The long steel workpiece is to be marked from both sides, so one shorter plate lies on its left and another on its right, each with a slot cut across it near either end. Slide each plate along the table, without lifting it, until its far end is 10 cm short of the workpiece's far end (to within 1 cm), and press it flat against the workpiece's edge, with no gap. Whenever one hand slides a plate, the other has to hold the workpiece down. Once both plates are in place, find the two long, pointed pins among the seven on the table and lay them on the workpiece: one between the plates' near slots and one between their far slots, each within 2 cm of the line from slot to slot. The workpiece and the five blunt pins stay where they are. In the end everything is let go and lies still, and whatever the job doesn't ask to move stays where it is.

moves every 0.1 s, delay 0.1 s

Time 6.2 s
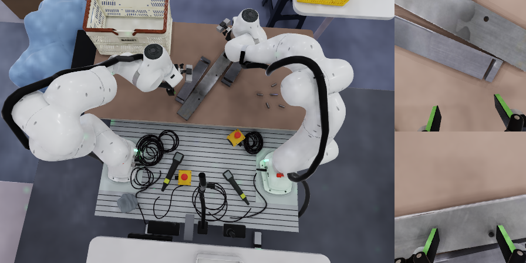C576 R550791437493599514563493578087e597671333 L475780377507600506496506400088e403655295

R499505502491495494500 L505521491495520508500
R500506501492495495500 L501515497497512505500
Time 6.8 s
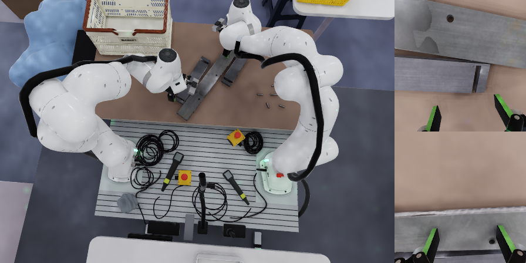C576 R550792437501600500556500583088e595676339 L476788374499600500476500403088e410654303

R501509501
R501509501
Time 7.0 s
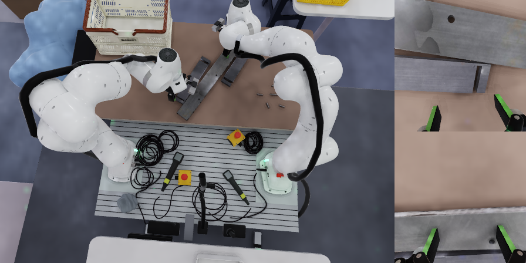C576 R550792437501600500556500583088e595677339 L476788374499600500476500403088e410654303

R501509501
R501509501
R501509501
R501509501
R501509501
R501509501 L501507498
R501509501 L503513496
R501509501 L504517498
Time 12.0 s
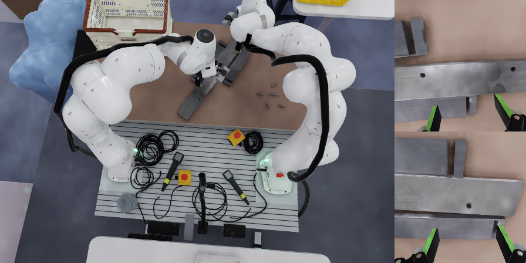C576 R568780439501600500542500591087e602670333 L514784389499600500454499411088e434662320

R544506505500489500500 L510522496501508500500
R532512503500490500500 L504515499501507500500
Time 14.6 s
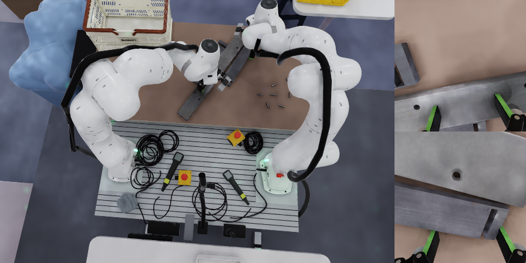C576 R580794438501600501526499596088e605672336 L517792387499600500443500418088e438664323

R482500479 L500507500
R479500475499502501500 L500507500
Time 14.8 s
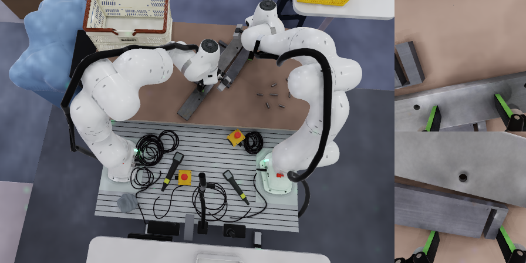C576 R577794435501600500528500596088e604671334 L517792387499600500443500418088e438664323

R481500476500503501500 L500507500
R484500478500503500500 L500507500
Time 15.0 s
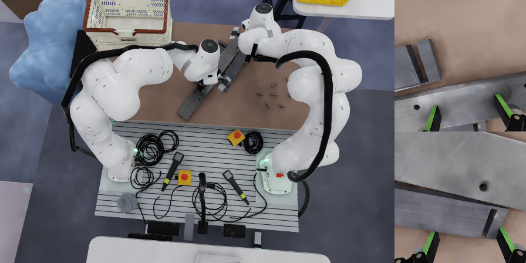C576 R573794430500600500530500595087e604669332 L517792387499600500443500418088e438664323

R483501478499503500500 L500507500
R484501482 L500507500
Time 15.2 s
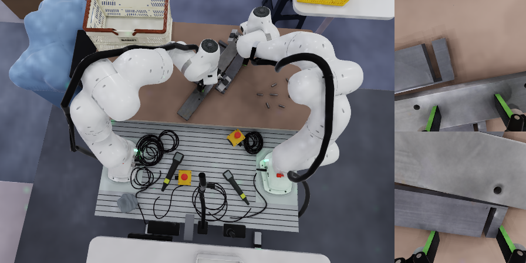C576 R570794426501600500532500595088e603668330 L517792387499600500443500418088e438664323

R487500488 L500507500
R491500494 L500507500
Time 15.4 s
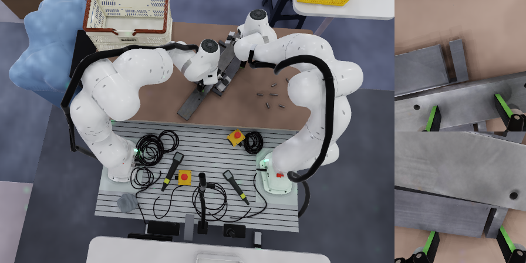C576 R568794424501600500532500595087e602667329 L517792387499600500443500418088e438664323

R491500496 L500507500
R490500497 L500507500
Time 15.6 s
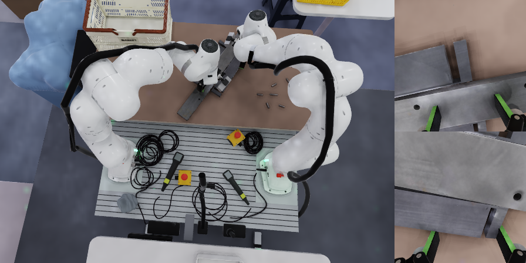C576 R567794423501600500532500595088e602667328 L517792387499600500443500418088e438664323

R489500498 L500507500
R488500499 L500507500
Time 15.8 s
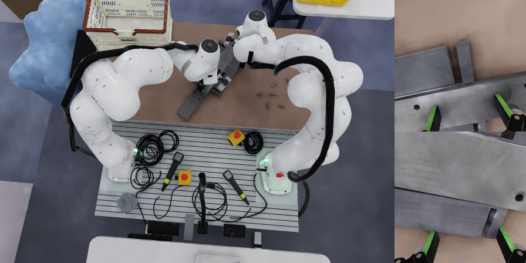C576 R567794423501600499532500595088e602667328 L517792387499600500443500418088e438664323

R488500500 L500507500
R489500501 L500507500
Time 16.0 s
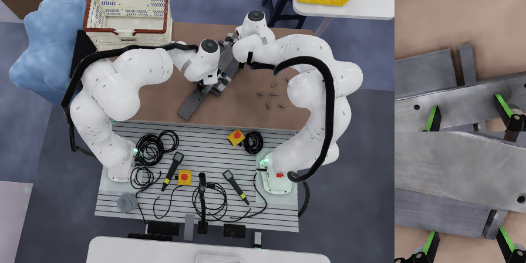C576 R566794423501600499532500595088e602667328 L517792387499600500443500418088e438664323

R490500501 L500507500
R490500501 L500507500
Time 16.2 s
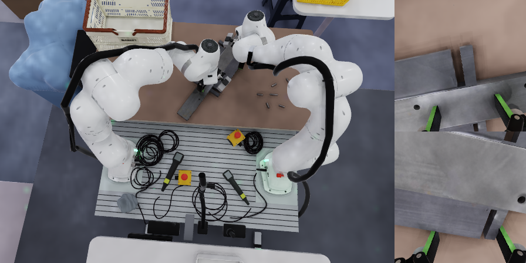C576 R566794423501600499532500595088e602667328 L517792387499600501443500418088e437664323

R490500501 L500507500
R490500501 L500507500
R490500501 L500507500
R490500501 L500507500
R490500501 L500507500
R497498500 L499500500500500499500
R504496499 L498493500500499498500
R511480498501502501500 L491479501499495496500
R518464497500504501500 L484468502498491494500
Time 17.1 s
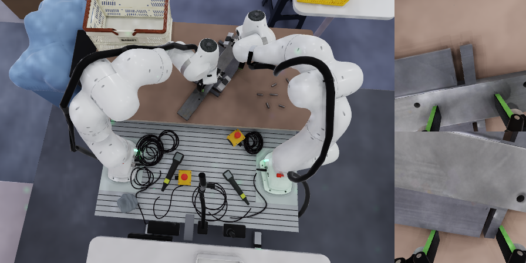C576 R568791423501600500533500594087e603665326 L516789388502600500446501416088e435662321

R531461486499509500500 L470464502497488492500
R543468476499513500500 L461467503498488490500
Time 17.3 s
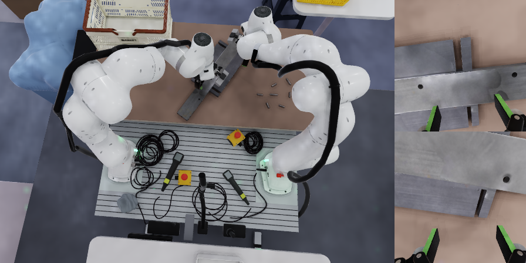C576 R573782421500600500539500592087e605662320 L511781389507600498454502411088e428659317

R554485470500517500460 L453472504498487489500
R556492469500520501460 L451475505497485489500
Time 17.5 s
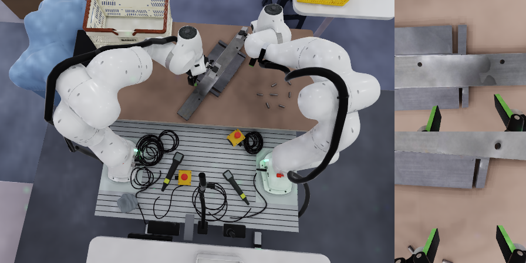C576 R585778414501600500550500586085e608658312 L501774390515599498463504407088e420657311

R556500470500521501460 L449480505497485489500
R557502470500522500460 L449482505497485489500
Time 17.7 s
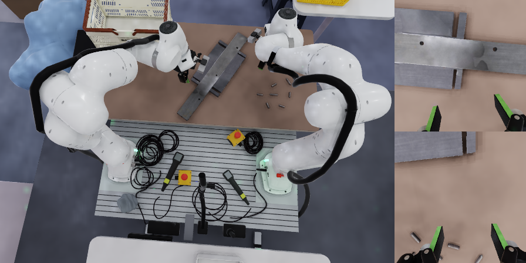C576 R597777408500600499564500577065e611656304 L490769392523597497475503403088e413655306

R556503470501522500463 L448484504498486490500
R556505470501521500473 L449485505498487490500
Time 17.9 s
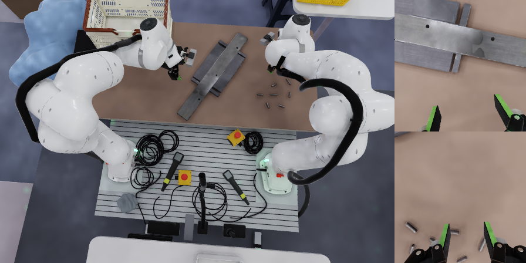C576 R609778401500600499576500565045e613655298 L480766394531595498486503401088e406654300

R549510475501519500483 L457489504498489492500
R540513479500517500493 L465492503498490493500
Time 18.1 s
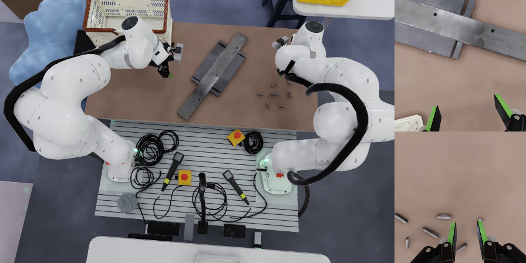C576 R620780395500600500585500553028e614654293 L470763395538593500495502400088e401655295

R523515489500511500500 L477496503499494496500
R513516494500507500500 L483497503499497498500
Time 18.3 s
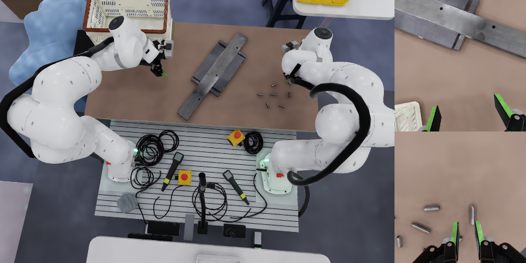C576 R626783391500600500589500545029e615654292 L464762396541591501500501400088e398655293

R503510499500503500500 L492499501
R501504500 L497499501
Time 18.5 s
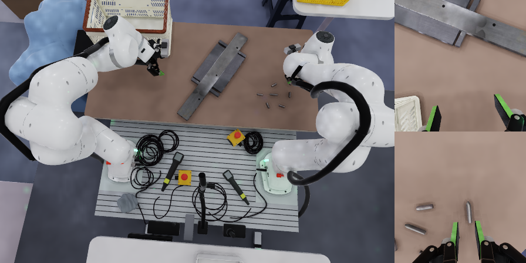C576 R626786391500600500591500542029e615654293 L463761396542591500501500400088e398655292

R500498501
hold
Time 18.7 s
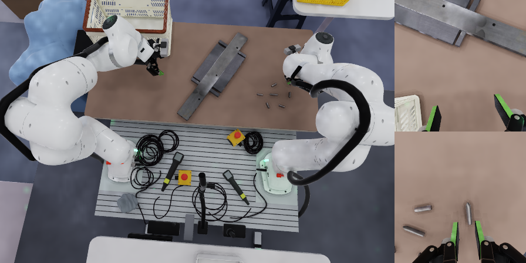C576 R626785391500600500590500543029e615654293 L463761396542591500501500400088e398655292

hold
hold
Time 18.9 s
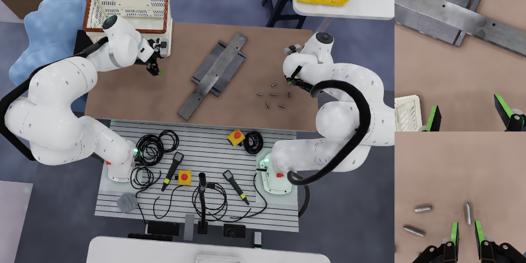C576 R626785391500600500590500543029e615654294 L463761396541591500501500400088e398655292

R500507506500497500500
R500515512500494500500
R500519511500496500500
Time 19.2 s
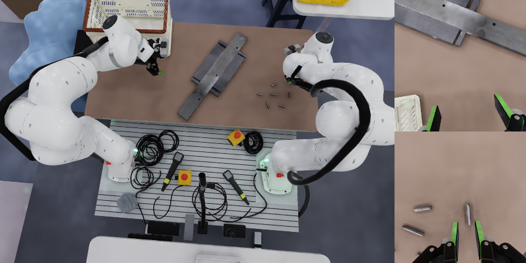C576 R627788393500600500588500547029e616655297 L462761396541591500501500400088e398655292

R499516505
R499507500
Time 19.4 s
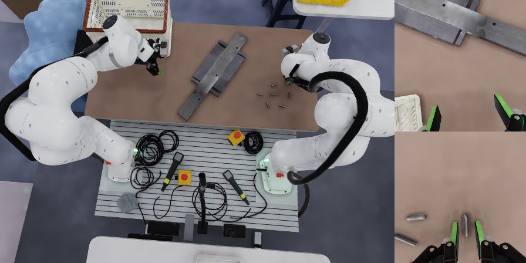C576 R627791394500600499588500547029e616655300 L462761396541591500501500400088e398655292

R499505500
R499504501500500500471
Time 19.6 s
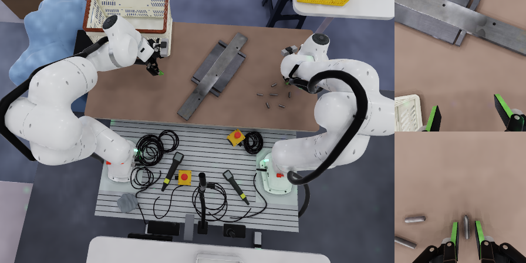C576 R627792394500600500588500547029e616655301 L462761396541591500501500400088e398655292

R499503501500500500471
R499501501500500500474
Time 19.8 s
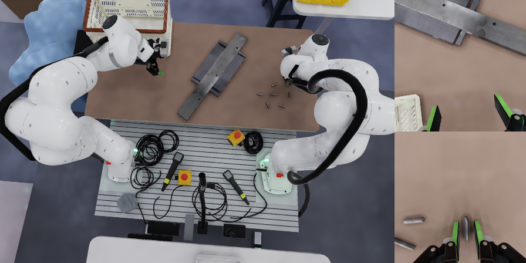C576 R627792394500600499588500548016e616655301 L462761396541591500501500400088e398655292

R499501500500500500484
R498493501500500500493
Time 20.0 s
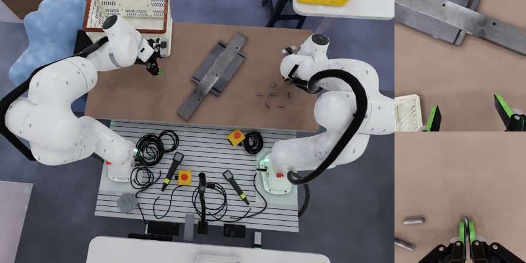C576 R627793394500600499588500548008e616655301 L462761396541591500501500400088e398655292

R497485502500500500493
R486471508500499500493
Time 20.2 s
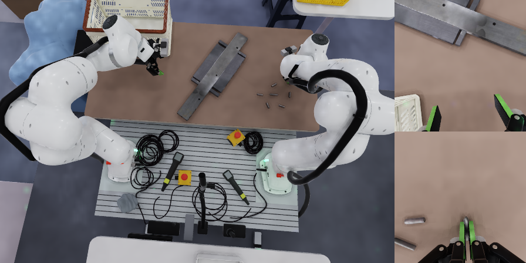C576 R626790394500600500588500548008e616655300 L462761396541591500501500400088e398655292

R475464513500498500493
R455468523500495500493
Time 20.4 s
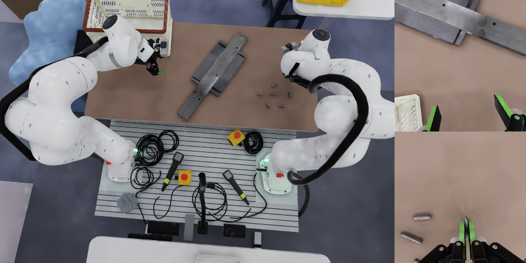C576 R621783397501600500587499549008e615655297 L462761396541591500501500400088e398655292

R446477529499493500493
R440488533499492501493
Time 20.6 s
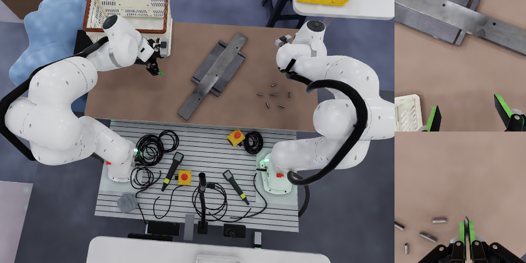C576 R610777403501600500584499554008e613655299 L462761396541591500501500400088e398655292

R441492535499491501493
R442496534500490500493
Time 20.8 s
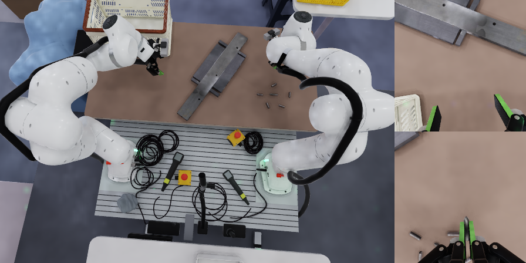C576 R598776411500600500580500560008e611656305 L462761396541591500501500400088e398655292

R441498534499489500493
R441502534499489500493
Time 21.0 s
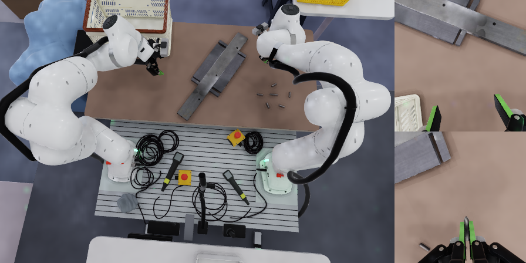C576 R586775418500600500575500567008e608659313 L462761396541591500501500400088e398655292

R442503536499489500493
R442507535500490499493
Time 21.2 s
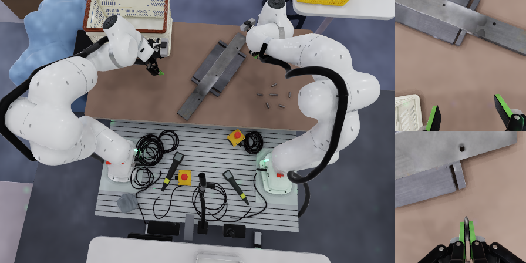C576 R574776425500600500569500573008e605662321 L462761396541591500501500400088e398655292

R441511534500490499493
R453517528500492500493
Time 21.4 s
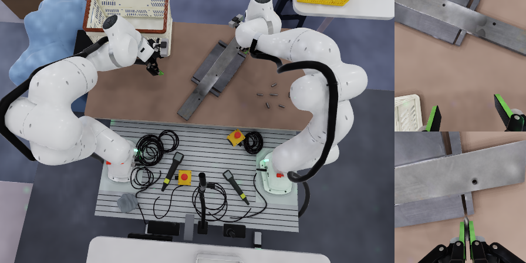C576 R561778432501600500563499578008e601668329 L462761396541591500501500400088e398655292

R464519523499493500493
R482517514500495500493
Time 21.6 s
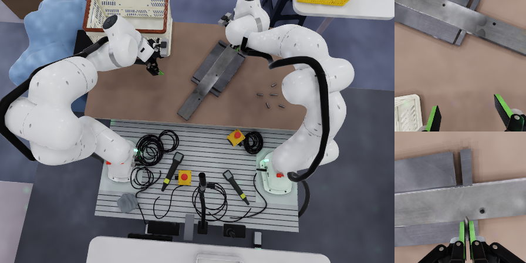C576 R554783437500600500559500581008e598673335 L462761396541591500501500400088e398655292

R488514508500496500493
R496511503
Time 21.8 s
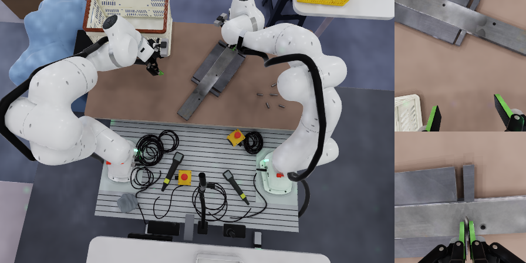C576 R551786439500600500556500583008e597675338 L462761396541591500501500400088e398655292

R498508502
R499506502
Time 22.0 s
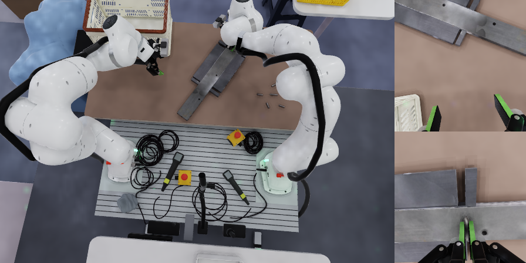C576 R551788439500600500556500583008e596676339 L462761396541591500501500400088e398655292

R499504501
R499502501
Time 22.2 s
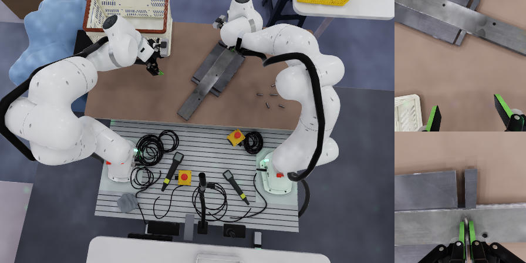C576 R551788439500600500556500583008e596676339 L462761396541591500501500400088e398655292

R499502501
R499502501
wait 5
R500501500500500500521
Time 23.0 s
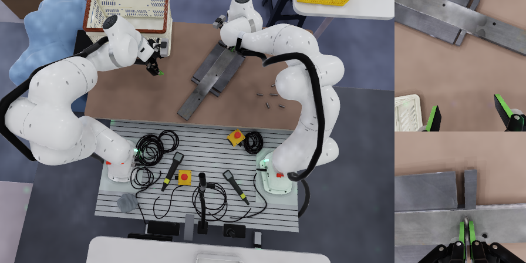C576 R551788439500600500556500583008e596676339 L462761396541591500501500400088e398655292

R500500500500500500521
R501492499500500500520
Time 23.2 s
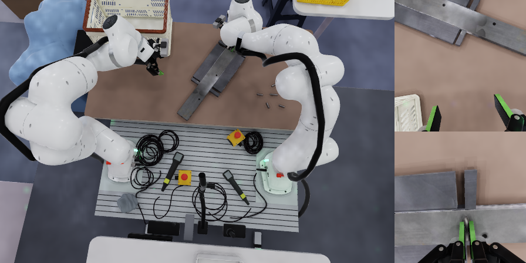C576 R551788439500600500556500583018e596676339 L462761396541591500501500400088e398655292

R504484497500500500510
R517472482500498500500
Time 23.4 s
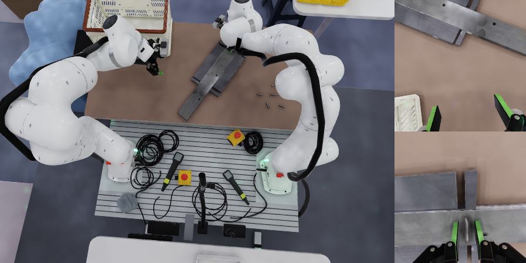C576 R551787440500600500556500583029e597675338 L462761396541591500501500400088e398655292

R528466467499496500500
R542474451499492500500
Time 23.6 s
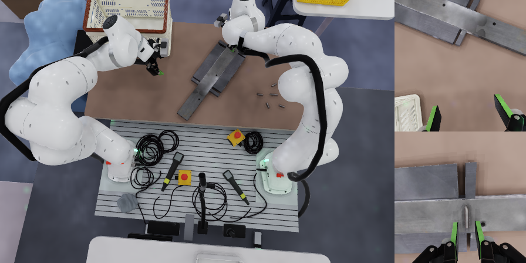C576 R556780434501600500554500584028e599670332 L462761396541591500501500400088e398655292

R547484445500489501500
R549496442500488501500
